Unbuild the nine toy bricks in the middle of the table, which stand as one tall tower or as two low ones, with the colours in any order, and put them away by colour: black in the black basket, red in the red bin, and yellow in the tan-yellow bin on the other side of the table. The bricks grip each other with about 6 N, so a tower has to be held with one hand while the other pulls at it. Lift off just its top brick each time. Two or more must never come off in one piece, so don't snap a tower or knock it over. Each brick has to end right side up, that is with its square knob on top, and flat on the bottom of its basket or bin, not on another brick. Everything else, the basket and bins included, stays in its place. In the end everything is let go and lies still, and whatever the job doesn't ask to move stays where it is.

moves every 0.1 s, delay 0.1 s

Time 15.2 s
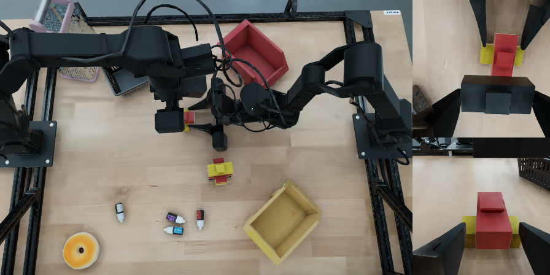C576 R484690311403526498498500600047 L471673317504600500511499401057

R520490500 L440500545500481501490
R526486500 L441502545500480501490
R525486500 L448504540500483500490
R522488500 L455506534501486500490
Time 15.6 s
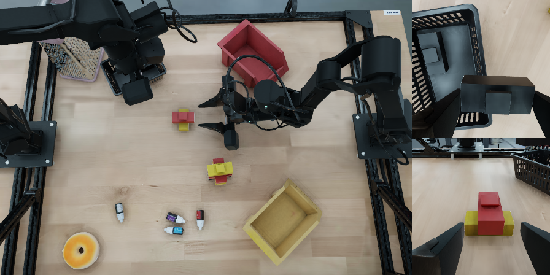C576 R493685312403526498498500600048 L447673334502600501537500407057

R512494500 L469508523501491500490
R504498500 L479510516500493500490
L491506507
L496502503
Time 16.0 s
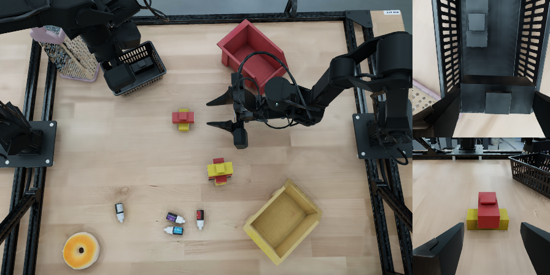C576 R496683312403526498498500600048 L438676341503600502547500412057

hold
hold
hold
L500514499
L499528499
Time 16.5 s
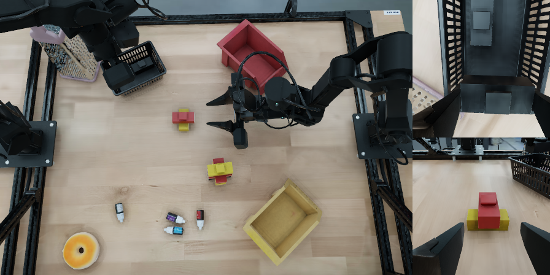C576 R496683312403526498498500600048 L438677341503600502546500411057

L500534499
L501531500
L500523501
L500516500
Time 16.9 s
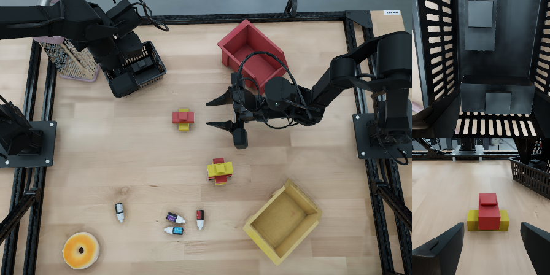C576 R496683312403526498498500600048 L438690341503600502546500411057

L500509500
L500505500
L500502500500500501514
L500501500500501501506
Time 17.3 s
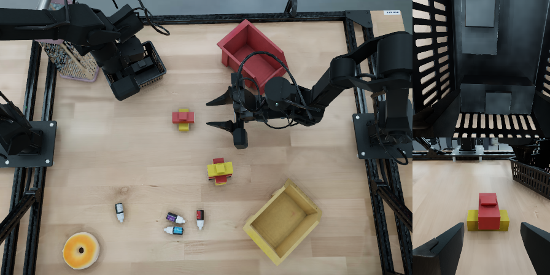C576 R496683312403526498498500600048 L438692341503600502546500411059

hold
hold
hold
hold
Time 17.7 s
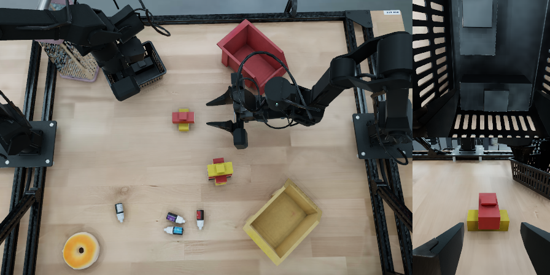C576 R496683312403526498498500600048 L438692340502600502546500411064

R498499501500500497500 L500486500
R496499500500500494500 L500473499
R493497500500500490500 L504457496502502496500
R492496500500500488500 L507450492503504492500
R491496500500500486500 L519454480505509484516
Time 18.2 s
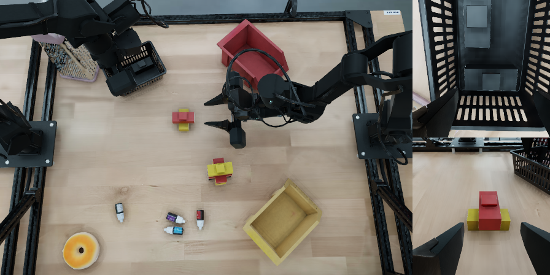C576 R493683312407538498498501600048 L439677339507600504544501410064

R490496500500500484500 L529463469507514479516
R490496500500500484500 L537479461507516475511
R491497500500500485500 L540489459507516473500
R492498500500500487500 L539503459505516474500
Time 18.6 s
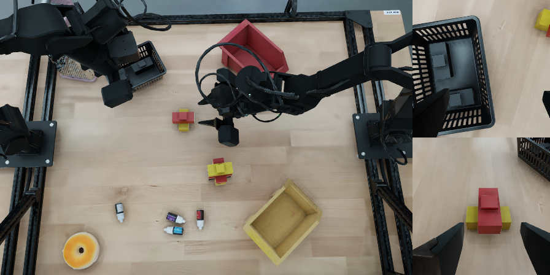C576 R490682311418557498498501600048 L453668326540591510524500403079

R493497500500500488500 L538509461503515474500
R493498500500500490500 L532516468501513479500
R493498499500500492500 L528518473501510483500
R495500500500500494500 L520517483500506489500
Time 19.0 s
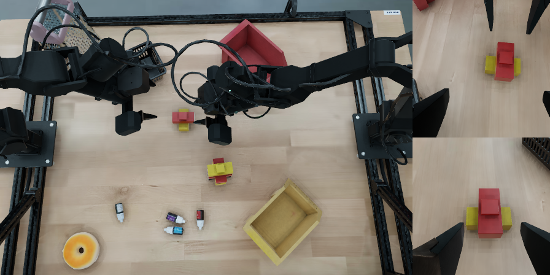C576 R487681311427568498498501600048 L467673313566575504506500400079

R496501500500500495500 L514515489500504492500
R497501500 L507508496500502496500
L502504498
hold
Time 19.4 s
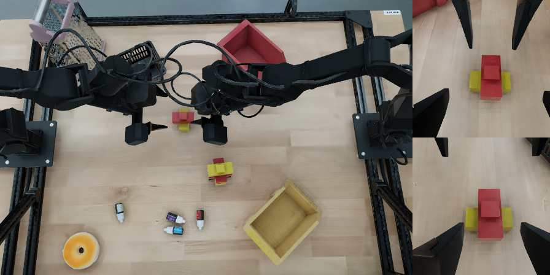C576 R486682311430572498498501600048 L471677311572570501502500400079

hold
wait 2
R494506501500501500494 L508516501500500500494
R488512500500501500494 L517531501500500500494
R487514500500500500495 L521538500
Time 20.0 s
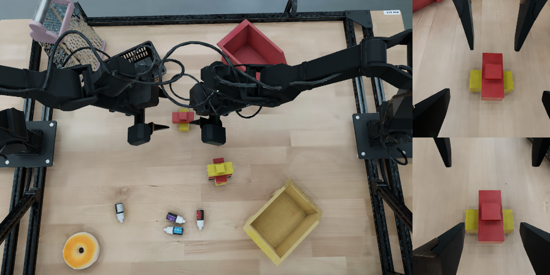C576 R484684311430572499499500600043 L474683311572570501502500400074

R487512500 L522537499
R490510500 L516528500
R492507500 L512519500
R496503500500500500472 L506509499499501500472
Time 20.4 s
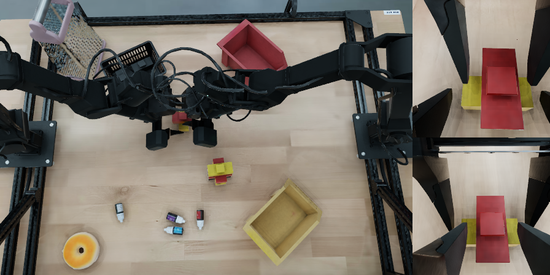C576 R480688312430572499499500600042 L480695311571570501502500400074

R498501499500500500472 L503504500500500500472
R499500500500500500482 L501500500500500500482
R499500499500500500489 L500500500500500500489
R499501499500500500489 L501500500500500500489
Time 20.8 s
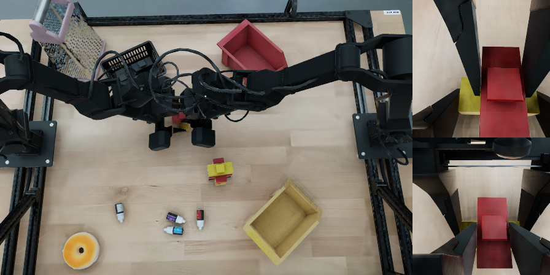C576 R480689311430572499499500600026 L481695311571570501501499400058

R499501500500500500489 L500501500500500500489
R499498500
R500495500
R500490500
R500485500
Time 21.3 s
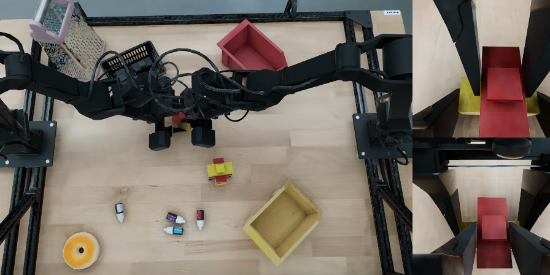C576 R480688312431573499499500600026 L481695311572569501501499400058

R503480499
R506477499 L499501499
R506488499
R503497499
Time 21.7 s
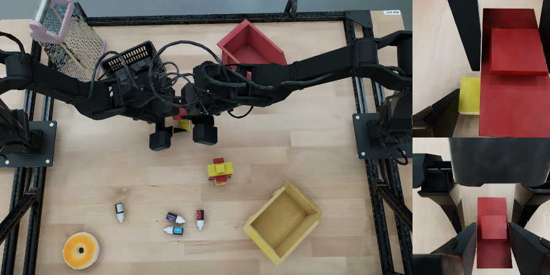C576 R481681311430572499499500600026 L481695311572570500501499400058

hold
hold
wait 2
R509491507500504500490 L500500500500500500523
R518483513500509499490 L500500500500500500523
